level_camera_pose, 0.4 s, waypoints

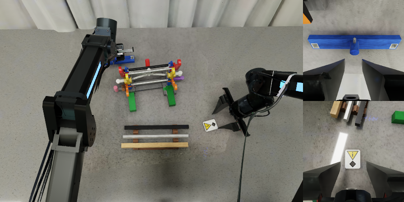R 233 713 216, -50 86 -14, -26 0 96, 51. L -152 701 477, -5 87 48, -99 0 -11, 27. Camera 761, 0 93 38, 100 0 0
R558678304450586486474500596051 L462675369495587548401500489027

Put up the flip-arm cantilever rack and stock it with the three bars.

L462682369495588547401500489028
